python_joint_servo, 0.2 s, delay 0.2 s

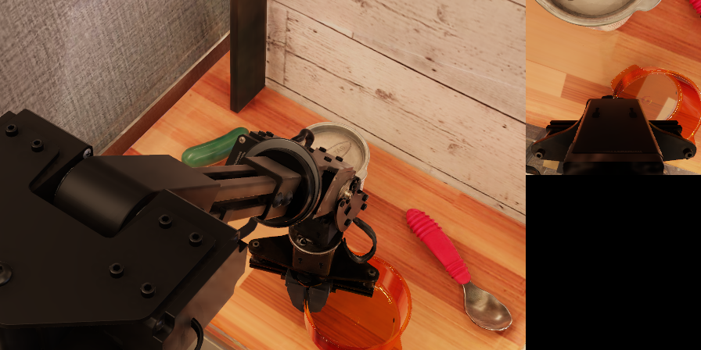R joints 4 7 39 1 41 -18, 256 19 29, 1 0 -100, 37 -93 0, 4. Camera 0 -131 611, 46 35 -82, 61 -79 0
arm.servo_j([0.072, 0.129, 0.681, 0.014, 0.718, -0.322])
arm.gripper.move(0.004)

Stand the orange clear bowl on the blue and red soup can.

arm.servo_j([0.072, 0.046, 0.674, 0.018, 0.798, -0.324])
arm.gripper.move(0.000)
